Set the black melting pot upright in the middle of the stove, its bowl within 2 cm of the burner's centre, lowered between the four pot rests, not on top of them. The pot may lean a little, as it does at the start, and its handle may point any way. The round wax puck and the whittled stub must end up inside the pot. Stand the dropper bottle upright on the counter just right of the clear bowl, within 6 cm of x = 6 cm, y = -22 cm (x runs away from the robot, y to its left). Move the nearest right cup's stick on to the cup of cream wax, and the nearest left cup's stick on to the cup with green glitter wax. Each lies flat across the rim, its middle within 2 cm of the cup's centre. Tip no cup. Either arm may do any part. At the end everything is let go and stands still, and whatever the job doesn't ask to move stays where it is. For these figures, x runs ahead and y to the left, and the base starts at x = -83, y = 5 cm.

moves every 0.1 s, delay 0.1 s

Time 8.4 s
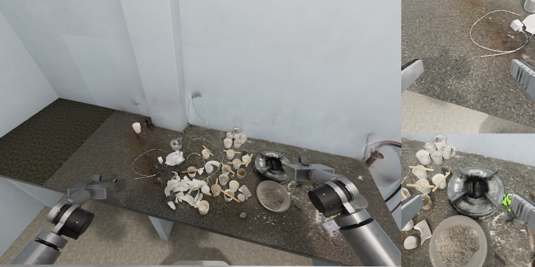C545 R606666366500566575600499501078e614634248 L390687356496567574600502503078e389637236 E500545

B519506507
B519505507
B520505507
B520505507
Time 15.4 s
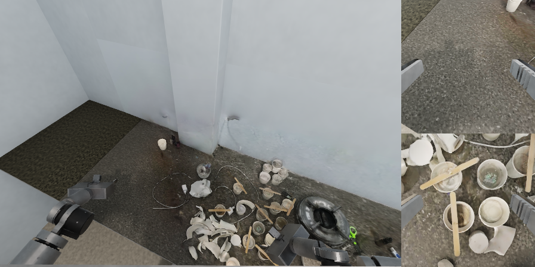C545 R570708294476593529575499566078e644619251 L388686358497567574600502502078e386636238 E500545

R508511475495499498500e505497499
R504504492e502499500
R501501498
hold
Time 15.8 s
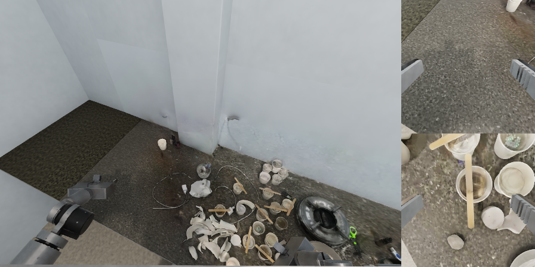C545 R572711288477594525574500567078e646618250 L388686358497567574600502502078e386636238 E500545

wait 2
R504508498e501500497
R513524490501498500500e504500489
R520534482500495500500e506500484
R517527482499496500500e505499487
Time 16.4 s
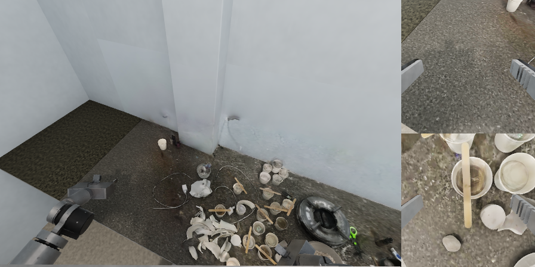C545 R576719284476594524572500569078e647618248 L388686358497567574600502502078e386636238 E500545

R507511491e502500494
R501502498
hold
hold
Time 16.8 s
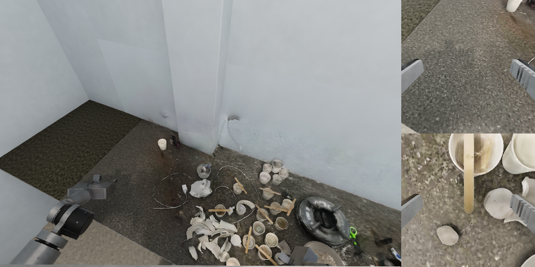C545 R578722282476594524571501570078e648618245 L388686358497567574600502502078e386636238 E500545

hold
R500501500500500500460
R500502500500500500460
R500501500500500500468
R500500500500499500483
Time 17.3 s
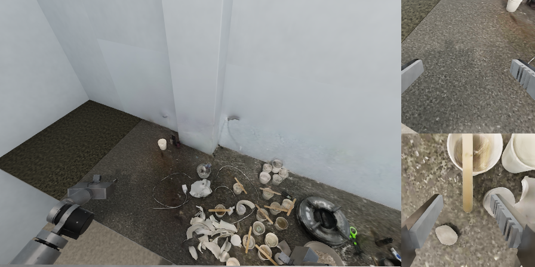C545 R579722282476594524571500570031e648618245 L388686358497567574600502502078e386636238 E500545

R500500500500500500495
hold
hold
R499506501e497503500
R497516501e490507500
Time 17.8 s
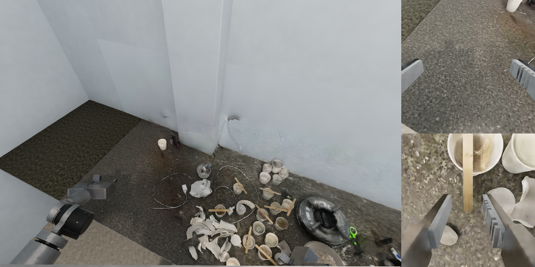C545 R579724282476594524571500570027e647618245 L388686358497567574600502502078e386636238 E500545

R495517501e489508501
R496508500e494504501
hold
hold
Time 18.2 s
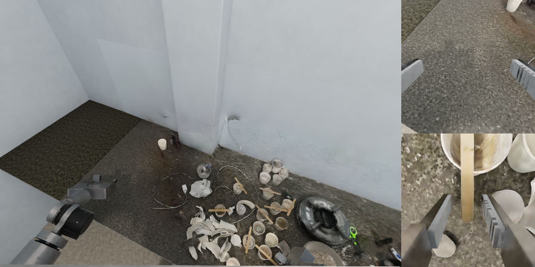C545 R578728283476594524571500570027e645620245 L388686358497567574600502502078e386636238 E500545

hold
hold
R500501500500500500474
R500501500500500500474
R500500500500500500492
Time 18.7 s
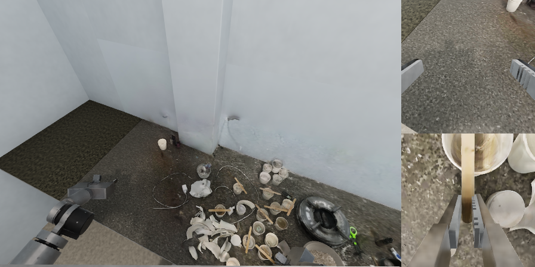C545 R578728283476594524571500570009e645620245 L388686358497567574600502502078e386636238 E500545

R500500500500500500492
R500500500500500500492
R501494500
R501489501
R502487502
R502487502
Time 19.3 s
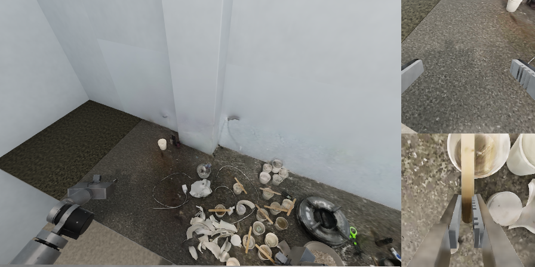C545 R577724283476594524571501570009e646619246 L388686358497567574600502502078e386636238 E500545

R502490502
R502496501
hold
hold
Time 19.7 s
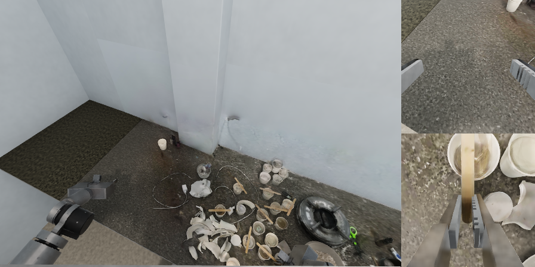C545 R578721283476594524571501570009e648617246 L388686358497567574600502502078e386636238 E500545

hold
R498499504502499501492e500500502
R494497515505497502492e500498507
R489494527508495504492e500497515
R484490536510493507492e500494521
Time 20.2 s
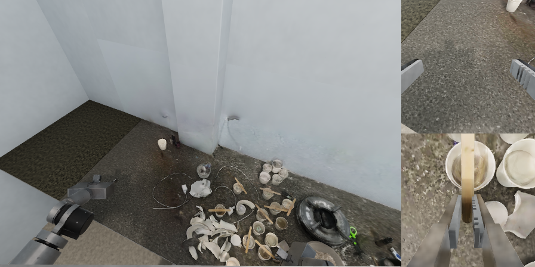C545 R576720287473592528569499572009e648617249 L388686358497567574600502502078e386636238 E500545

R480489537510490508493e500492525
R482489533509487507493e499490529
R486491526507483506493e500486531
R495496516503482503493e500484531
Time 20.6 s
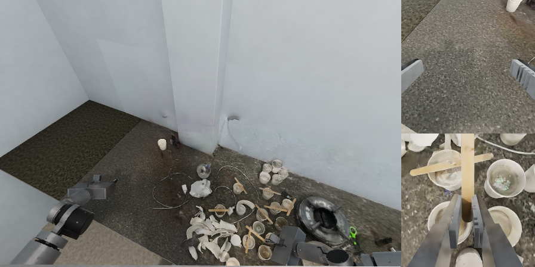C545 R568716302457584534557496582009e648613260 L388686358497567574600502502078e386636238 E500545

R507502508500481498493e500482530
R521508503497482494493e500481528
R533511500495485491493e500481525
R541511498494487489493e500482521
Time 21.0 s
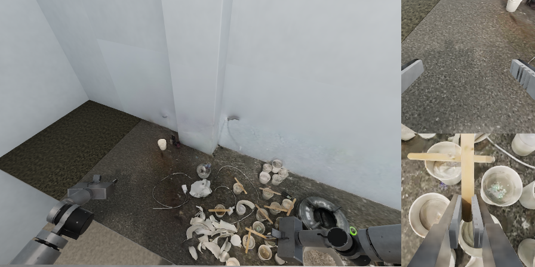C545 R573718304453586519533497594009e648605272 L388686358497567574600502502078e386636238 E500545

R543509500495490489493e501485515
R537506501496494490493e501489510
R523503501497497494493e500494506
R508502500500498498493e500498503
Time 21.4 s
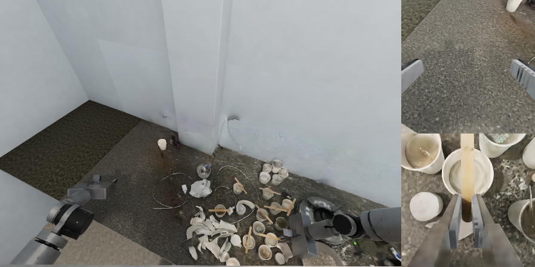C545 R590721304465594507520500598009e648599278 L388686358497567574600502502078e386636238 E500545

R501501500
hold
hold
hold
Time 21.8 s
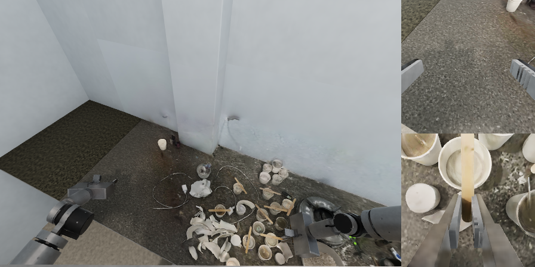C545 R591722304466594507520500598009e648600279 L388686358497567574600502502078e386636238 E500545

R500506499e497505499
R500517498e493516492
R499519496e492519488
R498510495e496511493
R500502498
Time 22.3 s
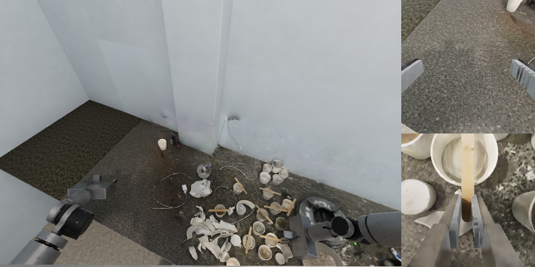C545 R591727303466594507521500598009e646604276 L388686358497567574600502502078e386636238 E500545

hold
hold
hold
R500501500500500500529
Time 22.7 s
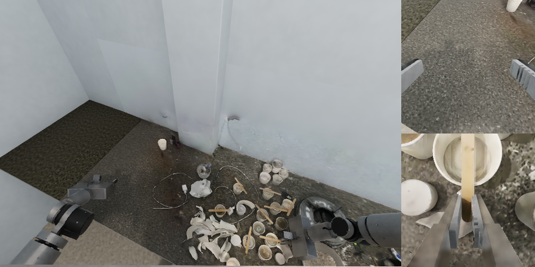C545 R591727303466594507521500598009e646604276 L388686358497567574600502502078e386636238 E500545

R500501500500500500529
R499500500499500500513
hold
hold
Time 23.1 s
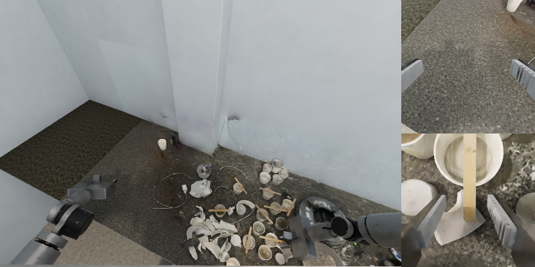C545 R591727303466594507521500598037e646604276 L388686358497567574600502502078e386636238 E500545

hold
R500494500
R501488501
R501486502500499499500
R502487502
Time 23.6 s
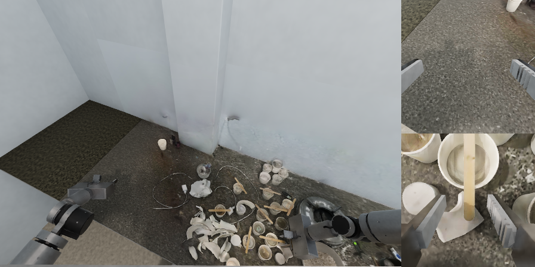C545 R591724303466594506521501598037e647601278 L388686358497567574600502502078e386636238 E500545

R501487502
R501492502
hold
hold
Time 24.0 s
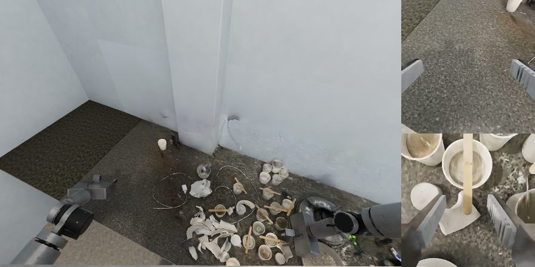C545 R591720303466594506520501598037e648596281 L388686358497567574600502502078e386636238 E500545

hold
R496500502500501501500e499501501
R486497507501505503500e496502502
R474494513501511505500e493503504
R463491518501515508500e490505505
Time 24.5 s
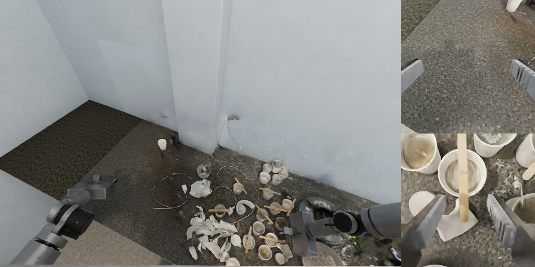C545 R586719306464593510529501596037e646597282 L388686358497567574600502502078e386636238 E500545

R456488522501519510500e487506506
R452486524500524511500e484507508
R453484525499527511500e482508508
R456485523497529511500e480509508
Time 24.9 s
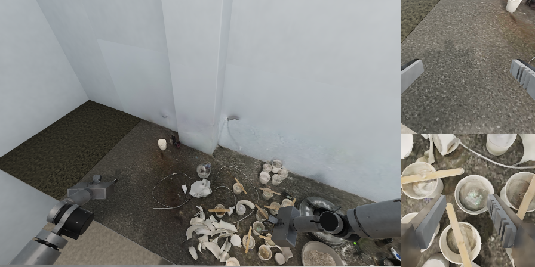C545 R566712317456586526560507580037e640600285 L388686358497567574600502502078e386636238 E500545

R461487519495531511500e478509508
R467490514493532509500e476509508
R475494508492533507500e475509507
R482498499490532504500e475508506
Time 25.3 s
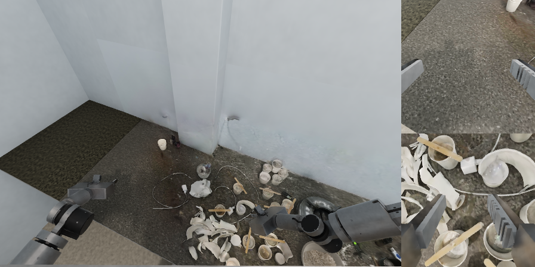C545 R552708324460583539589524540037e630603289 L388686358497567574600502502078e386636238 E500545

R488502491489530502500e474508505
R495505483488529500500e475507504
R499505476488526497500e476506504
R502505472489522496500e478505503
